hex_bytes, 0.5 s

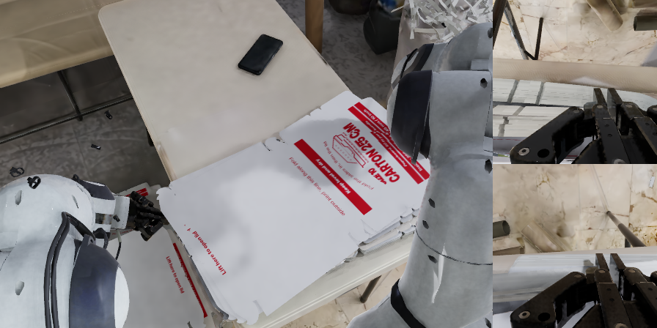R 463 961 694, -2 100 -1, 39 0 -92, 10. L -196 986 489, 61 75 27, -46 6 88, 10. Camera 1019, 0 84 55, 100 0 0

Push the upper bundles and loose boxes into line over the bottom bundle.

800800800800800800E1E7E381E825800800800E37
